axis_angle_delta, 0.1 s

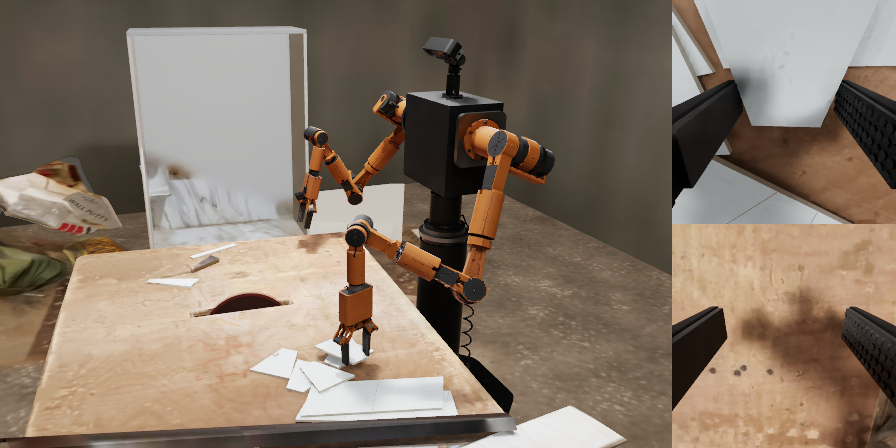R 366 -386 93, 23 3 -97, 1 -100 -3, 73. L 472 415 28, -1 0 -100, -94 -34 1, 59. Camera 980 1681 882, -32 -88 -34, -94 34 0

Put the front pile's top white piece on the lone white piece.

right position: 0.0 0.0 0.0
left position: 1.5 -1.0 3.0; rotation: 0.55 -0.47 0.70 0.3; gripper: 4.1
